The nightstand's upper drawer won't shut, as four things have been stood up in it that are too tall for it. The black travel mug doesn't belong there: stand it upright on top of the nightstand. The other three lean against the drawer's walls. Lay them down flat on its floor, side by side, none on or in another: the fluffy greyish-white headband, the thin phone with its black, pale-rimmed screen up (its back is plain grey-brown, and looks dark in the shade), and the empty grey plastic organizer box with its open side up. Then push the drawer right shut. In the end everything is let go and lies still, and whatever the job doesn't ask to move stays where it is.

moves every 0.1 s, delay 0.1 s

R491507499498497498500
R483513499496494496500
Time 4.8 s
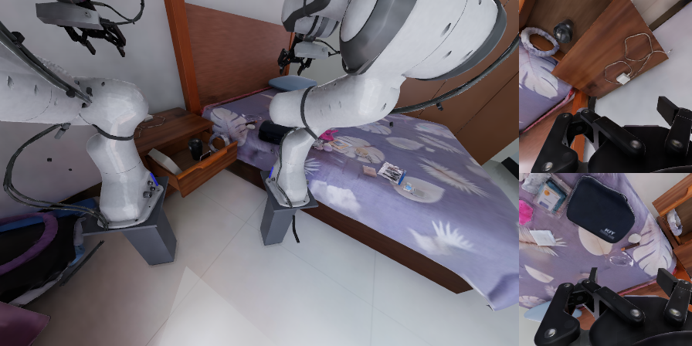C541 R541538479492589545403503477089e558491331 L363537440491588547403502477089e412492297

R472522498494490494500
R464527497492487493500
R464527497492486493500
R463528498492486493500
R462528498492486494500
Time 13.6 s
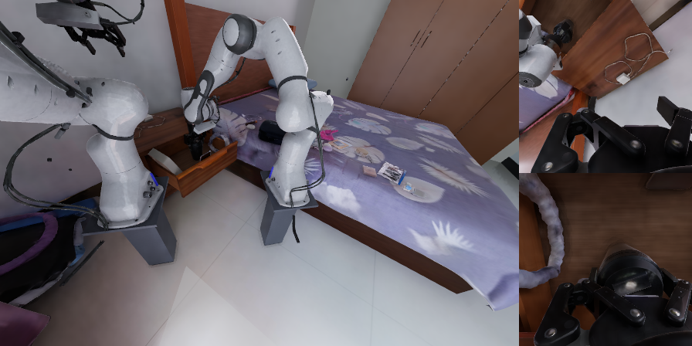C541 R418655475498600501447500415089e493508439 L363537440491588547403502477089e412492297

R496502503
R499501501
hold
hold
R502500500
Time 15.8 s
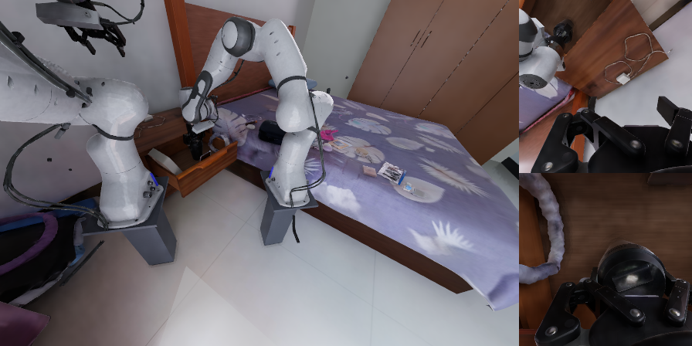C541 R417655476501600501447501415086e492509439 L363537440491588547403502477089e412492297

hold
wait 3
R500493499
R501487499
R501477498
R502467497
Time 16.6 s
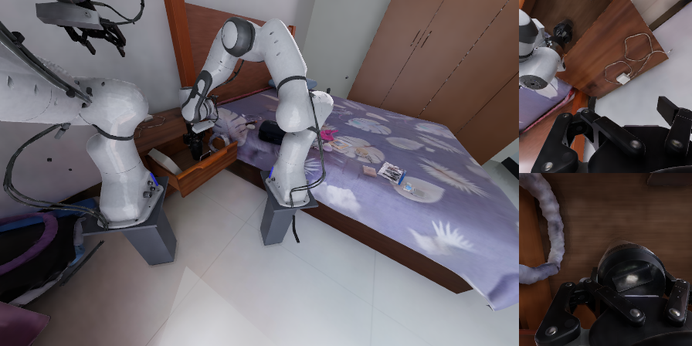C541 R417655476501600500447500415086e493508438 L363537440491588547403502477089e412492297

R502457497
R505451496
R509448493
R512448491
R515445489
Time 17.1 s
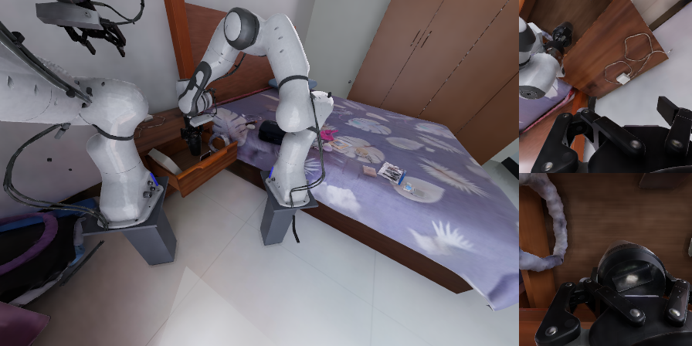C541 R415643476501600500447500415086e496502436 L363537440491588547403502477089e412492297

R515443488
R511434491
R506427495
R497429502
R491434508
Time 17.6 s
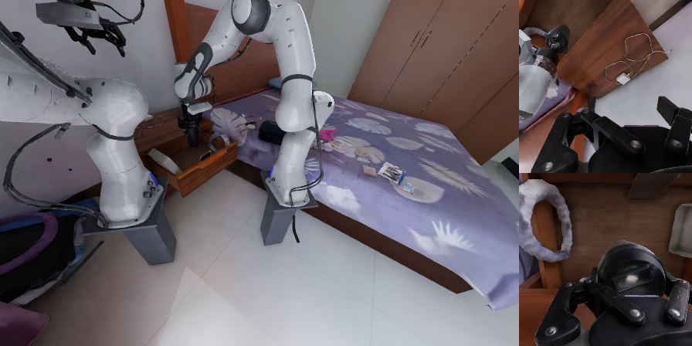C541 R415624474501600499447500415086e501492431 L363537440491588547403502477089e412492297

R485448513
R481460516
R481473516
R482482514
R483488512
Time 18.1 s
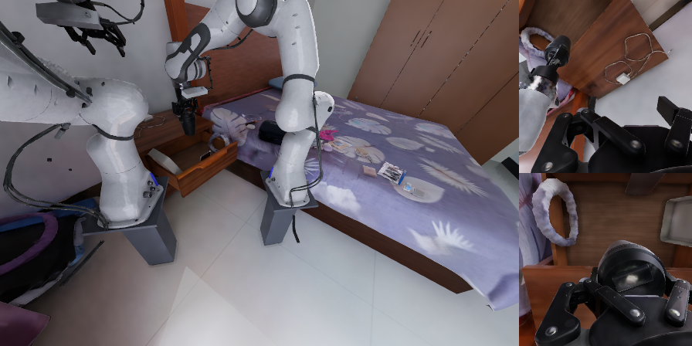C541 R410609478501600500447501415086e503489429 L363537440491588547403502477089e412492297

R485492510
R488495508
R488495508
R488495508
R487494508
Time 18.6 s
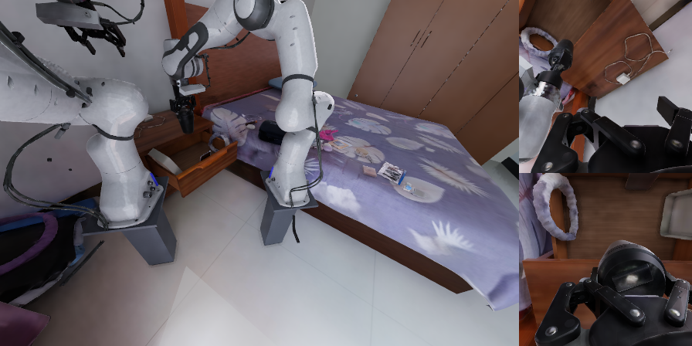C541 R407609480501600499447500415086e502491430 L363537440491588547403502477089e412492297

R487493508
R489494507
R492494506
R494495505
R495495505
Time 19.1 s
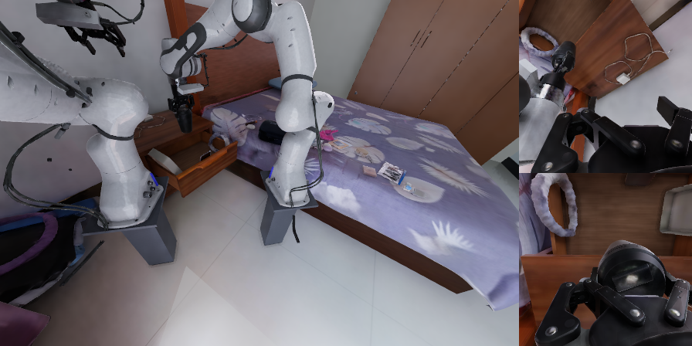C541 R405609481501600499447500415086e500492431 L363537440491588547403502477089e412492297

R496495504
R496494504
R496494504
R496494504
R497494504
R497494504
R497495504
R497495504
R497495504
R490495508
R484495512
R479497514
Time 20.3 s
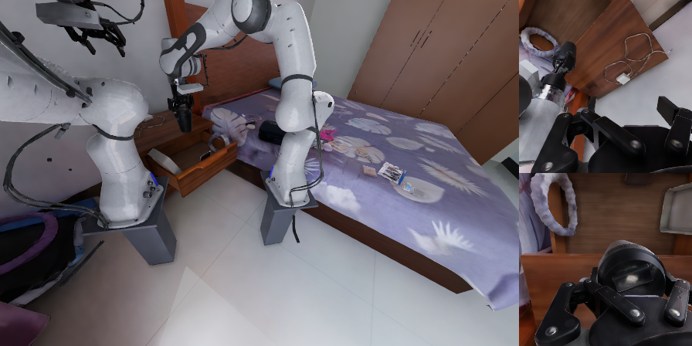C541 R403608481501600499447499415086e499494432 L363537440491588547403502477089e412492297

R477500516
R477503516
R478504517
R480504517
R481504517
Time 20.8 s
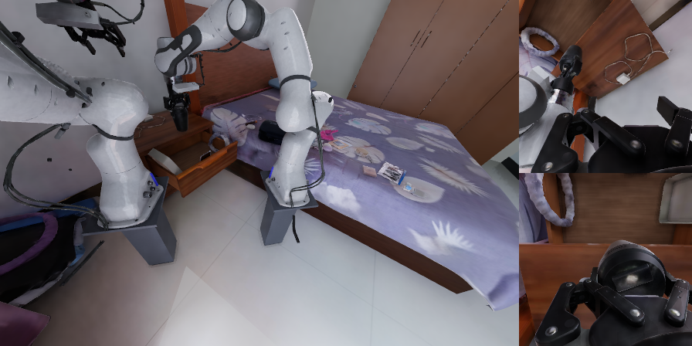C541 R397609484500600498447498415086e495499434 L363537440491588547403502477089e412492297

R482503516
R483503516
R485502515
R486502515
R487502514503500500490
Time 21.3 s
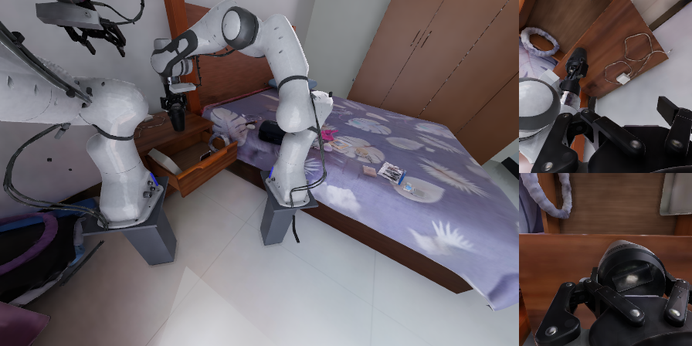C541 R391611487500600497447498415086e492506435 L363537440491588547403502477089e412492297

R487502514503500500490
R490505513503500500490
R492506512503500499490
R494506511503500499490
R496506510503500499490
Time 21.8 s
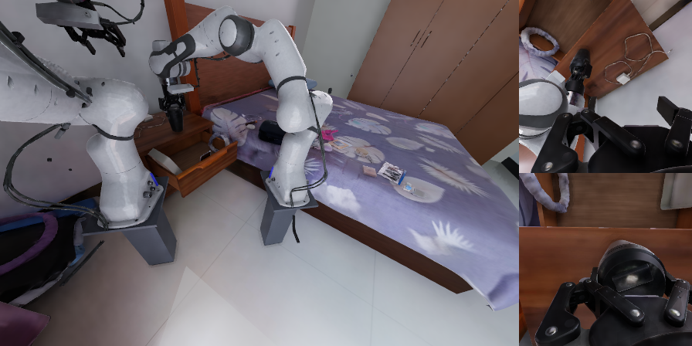C541 R388613488500600497447497415086e489510436 L363537440491588547403502477089e412492297

R497506509504500499490
R499507509504500499490
R499505509504500499490
R500505509504500500490
R500505509504500500490
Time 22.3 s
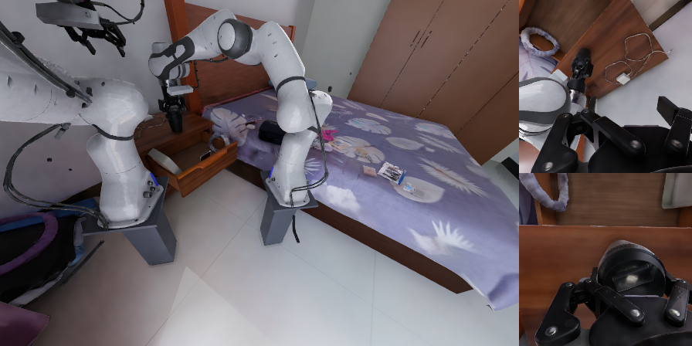C541 R388615488500600497447497415086e488512436 L363537440491588547403502477089e412492297

R500505509504500500490
R500505509504500500490
R500505509504500500490
R500505509504500500490
R500505508
R500505506
R500504503
R500504502
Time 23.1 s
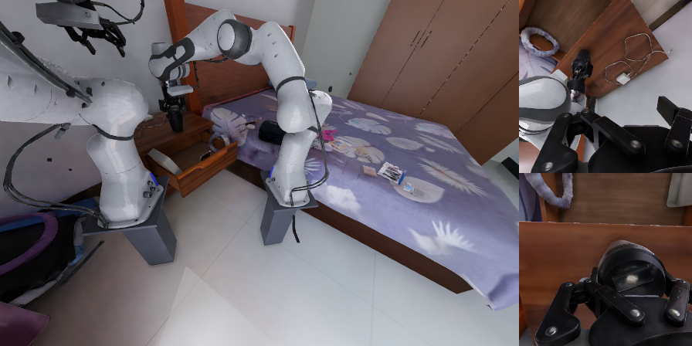C541 R388615490500600500448500415086e488512436 L363537440491588547403502477089e412492297

R500504502
R500504501
R500504501
R500504501
R500504501
R500504501
R500504501
R500504501
R500504500
R501504500
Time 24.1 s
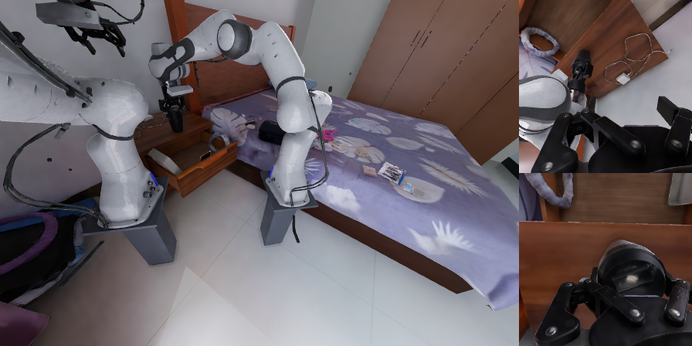C541 R387615491500600500447500415086e488512436 L363537440491588547403502477089e412492297

R501504500500500500514
R501504500
R501504500
R500503499
R500499498
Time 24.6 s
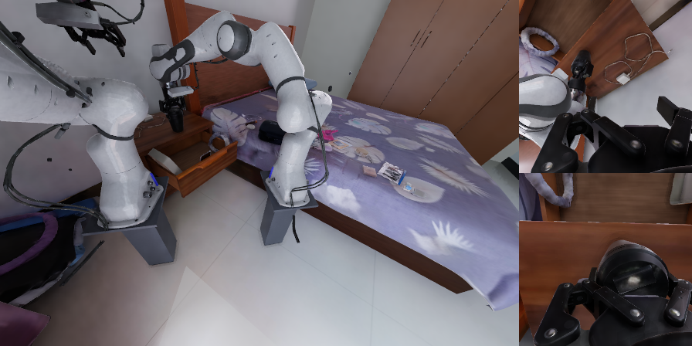C541 R388617491500600501447501415090e488513436 L363537440491588547403502477089e412492297

R500495498
R500493498
R500493498
R500493498
R500493498
R500493498
R500493498
R501489497
R503486496
R506484494
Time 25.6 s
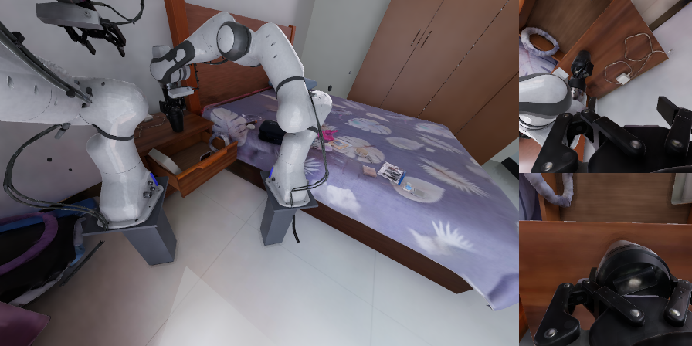C541 R387616491500600501447501415089e488513436 L363537440491588547403502477089e412492297

R509484492
R512485490
R514487489
R515489488
R516490488497501499500
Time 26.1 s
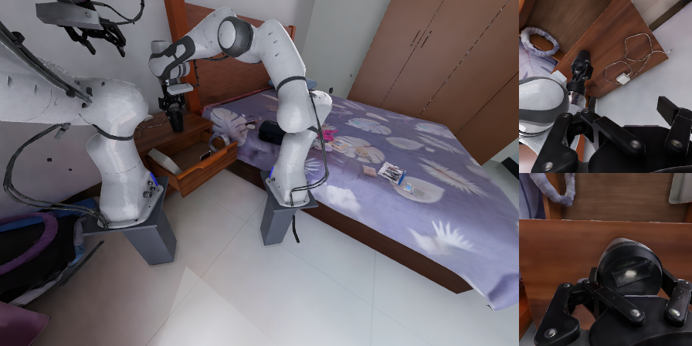C541 R388612491499600502448501415089e489509435 L363537440491588547403502477089e412492297

R517491488497501499500
R517491488
R517492487
R516492486
R516493486
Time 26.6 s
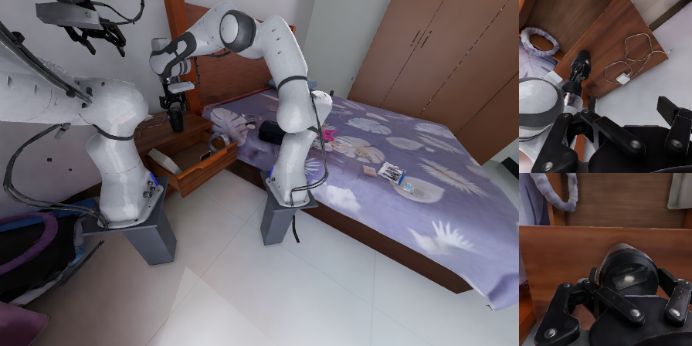C541 R391610490501600502447502415089e491506434 L363537440491588547403502477089e412492297

R515493485
R515493485
R516494484497501501500
R517494483497501501500
R518494481497501501500
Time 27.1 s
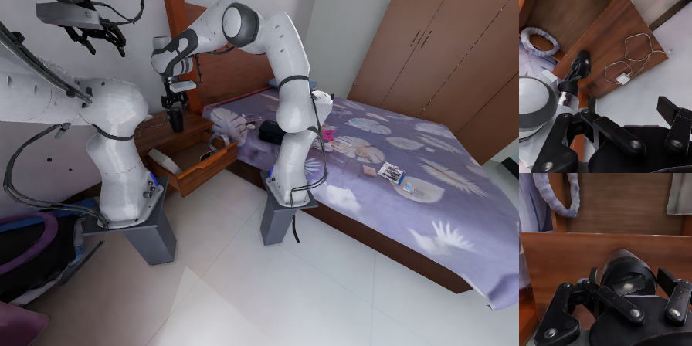C541 R394608488501600503447503415089e493501433 L363537440491588547403502477089e412492297

R520495480497501501500
R522495478497501502500
R527497476497500502500
R530498473497501502500
R536501469497501501500
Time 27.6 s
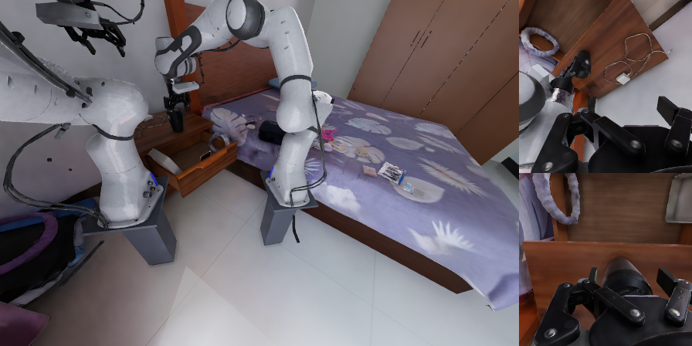C541 R400608484501600503448503415089e497495431 L363537440491588547403502477089e412492297

R541503466497501501500
R545506463497501502500
R547508461497501502500
R547508461497501502500
R547508460498501502500
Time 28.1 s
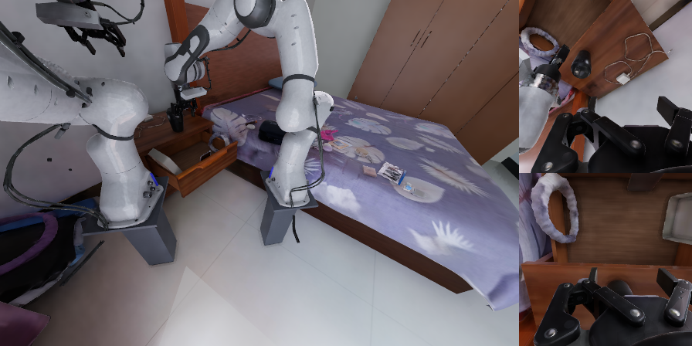C541 R412613475501600502448502415089e503487427 L363537440491588547403502477089e412492297

R546508459498501502500
R545508459499501502500
R537504466499501502500
R536504465499502503500
R535505464499502503500
